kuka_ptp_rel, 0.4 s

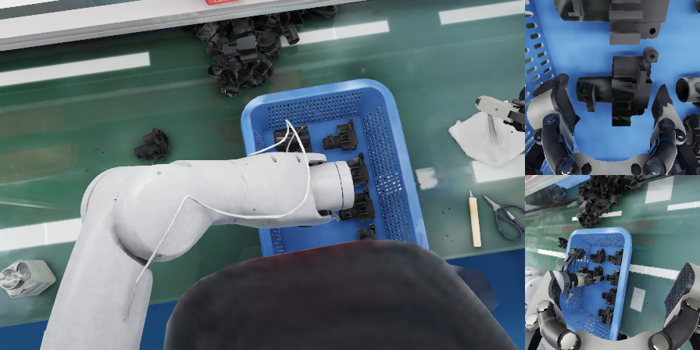R joints -88 -53 132 -118 -7 2 86, 391 -378 320, 69 49 -53, 19 -83 -52, 121. L joints -8 -109 45 -73 -101 45 8, 336 -92 27, 17 0 -99, 3 -100 1, 86. Camera 189 14 1007, 19 -3 -98, -14 -99 0

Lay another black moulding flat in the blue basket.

L: PTP_REL {A1 -1.81, A2 0.87, A3 -1.49, A4 -2.41, A5 -1.17, A6 0.88, A7 1.21}
L: GRIP(86.3)
